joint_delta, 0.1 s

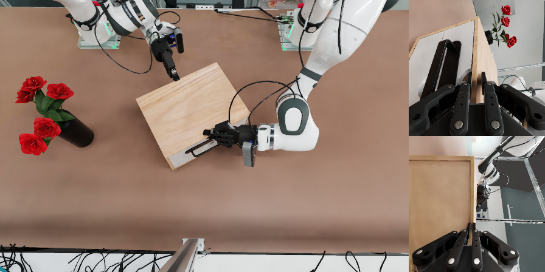R joints 49 13 17 -151 -139 102 75, 381 -73 214, 89 45 -2, 1 3 100, 10. L joints -4 43 -20 -92 -79 117 55, 606 49 214, -11 -97 -23, -29 -18 94, 18. Camera 894 47 1022, -33 -1 -94, -1 100 -1

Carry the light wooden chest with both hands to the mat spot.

R495539492534483477532490 L494546509526523480526482
